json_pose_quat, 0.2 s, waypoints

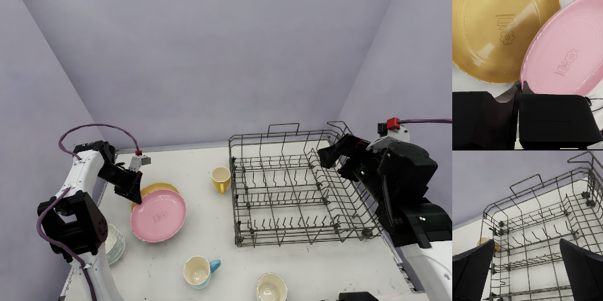R 325 -299 369, 97 -4 -23, -13 -92 -38, 88. L 393 331 117, 4 -48 -88, -52 -76 39, 4. Camera -44 15 812, 69 -3 -73, -7 -100 -3
{"right": {"position": [0.325, -0.299, 0.369], "rotation": [0.110, -0.765, 0.172, -0.611], "gripper": 0.088}, "left": {"position": [0.393, 0.331, 0.117], "rotation": [0.232, 0.934, -0.258, 0.088], "gripper": 0.004}}

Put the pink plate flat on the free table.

{"left": {"position": [0.355, 0.315, 0.111], "rotation": [0.239, 0.903, -0.354, 0.050], "gripper": 0.000}}
